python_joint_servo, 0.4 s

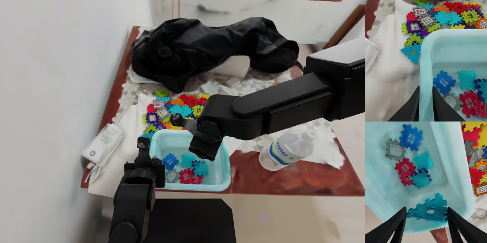R joints -70 23 111 -119 -73 -37 70, 384 -45 162, -4 1 -100, 90 -42 -3, 57. L joints -28 -3 -24 122 -11 19 -51, 362 114 120, 70 -3 -71, -4 -100 0, 16. Torso joints 0. Base. Camera 216 25 609, 50 -1 -87, 0 -100 1
right.servo_j([-1.226, 0.394, 1.942, -2.070, -1.277, -0.639, 1.228])
right.gripper.move(0.057)
left.servo_j([-0.480, -0.048, -0.416, 2.125, -0.184, 0.334, -0.888])
left.gripper.move(0.016)
torso.move(0.000)
base.move(0.000, 0.000, 0.000)

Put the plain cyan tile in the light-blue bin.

right.servo_j([-1.229, 0.368, 2.068, -2.067, -1.174, -0.416, 1.162])
right.gripper.move(0.052)
left.gripper.move(0.011)
